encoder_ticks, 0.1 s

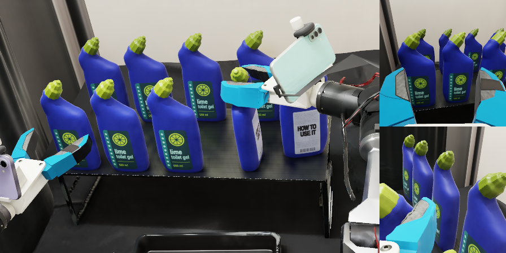R joints -7 133 -134 83 62 54, 639 -93 344, 61 79 -8, 79 -61 0, 55. L joints 13 75 -42 44 -37 99, 497 230 334, 97 -25 1, -25 -97 -1, 111. Camera -268 -199 883, 80 19 -57, 12 -98 -16
1972,3566,521,2989,2752,2663,55,2199,2904,1568,2545,1625,3177,111

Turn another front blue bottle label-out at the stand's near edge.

1979,3553,512,3013,2760,2678,16,2199,2904,1568,2545,1625,3177,110
